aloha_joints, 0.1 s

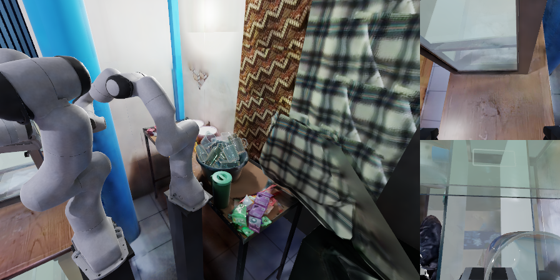R joints 18 35 9 -99 120 132 -10, 651 198 83, 38 92 -12, -4 -12 -99, 4. L joints 13 -29 7 -160 12 154 63, 398 359 135, 35 17 -92, -9 -97 -21, 78. Camera -681 242 590, 63 -61 -47, -69 -72 0
[0.234, -0.507, 0.123, -2.797, 0.215, 2.686, 1.096, 1.00, 0.315, 0.613, 0.157, -1.722, 2.094, 2.295, -0.171, 0.05]

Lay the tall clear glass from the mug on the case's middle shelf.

[0.234, -0.507, 0.123, -2.797, 0.215, 2.686, 1.096, 1.00, 0.376, 0.703, 0.173, -1.576, 2.118, 2.380, -0.158, 0.00]
